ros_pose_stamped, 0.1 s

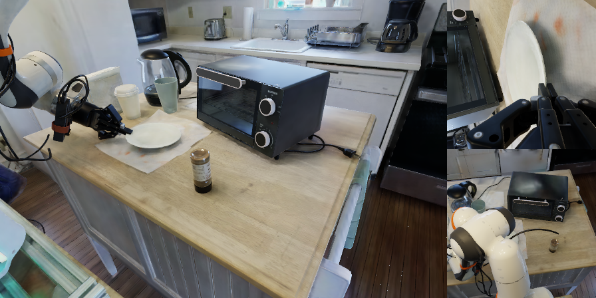R 429 86 35, 40 -78 -48, -23 42 -88, 5. Camera 10 -557 395, 71 46 -53, 53 -85 -4
pose: {position: {x: 0.4293, y: 0.0863, z: 0.0353}, orientation: {x: -0.205, y: 0.834, z: -0.498, w: 0.117}}
gripper: {position: 0.0047}

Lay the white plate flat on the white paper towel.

pose: {position: {x: 0.4272, y: 0.0866, z: 0.0235}, orientation: {x: -0.205, y: 0.837, z: -0.492, w: 0.122}}
gripper: {position: 0.0003}
